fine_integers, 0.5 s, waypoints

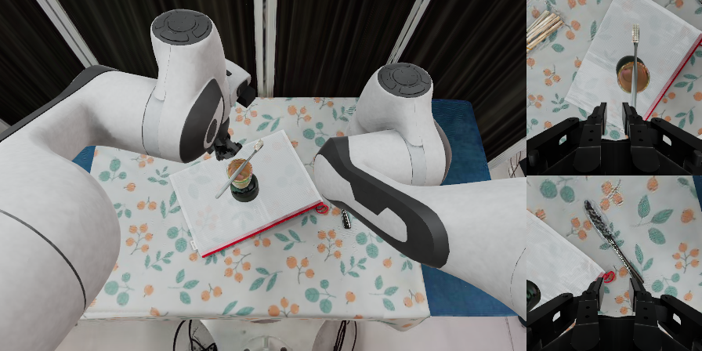R 495 -151 167, 0 -1 -100, -44 -90 1, 30. L 514 134 237, 1 1 -100, -59 -81 -1, 19. Camera 200 31 873, 38 1 -93, 2 -100 0
49483,-15107,16675,30523,-7166,-48,2950,51409,13449,23651,-29785,9627,-41,1939

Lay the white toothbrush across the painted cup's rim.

49469,-15101,16665,30522,-7161,-61,2962,51175,13583,24448,-29773,9684,-34,1936
